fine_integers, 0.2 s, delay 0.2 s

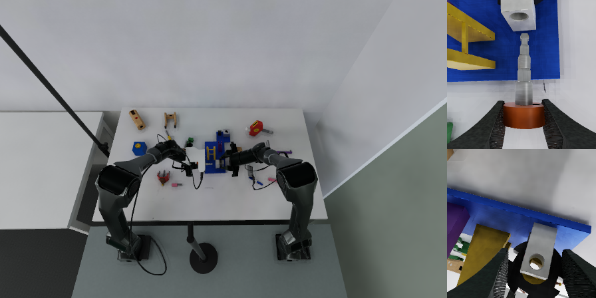R 345 -47 46, 17 66 -73, -96 -5 -27, 47. L 339 71 46, 18 -41 -90, -98 -5 -18, 34. Camera -120 -36 980, 50 -1 -87, 0 -100 1
34529,-4739,4584,-18535,15820,4203,4686,33937,7066,4644,20643,-20485,6353,3396

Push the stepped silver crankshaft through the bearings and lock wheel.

34512,-4683,4354,-18404,15882,4203,78,33929,7073,4619,20644,-20484,6344,0
